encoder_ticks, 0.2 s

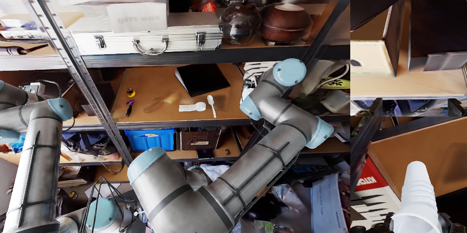R joints 33 -117 108 -120 -63 -30, 444 -465 190, 69 -22 -69, 29 96 -2, 62. L joints 108 -114 107 -110 -100 -163, 380 464 120, 48 -3 -88, -3 -100 2, 88. Camera -129 -66 637, 67 -1 -74, -3 -100 -2
2429,720,3274,679,1328,1706,62,3273,754,3261,799,913,190,88

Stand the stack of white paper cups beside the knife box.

2454,736,3282,644,1308,1731,25,3273,754,3261,799,913,190,88
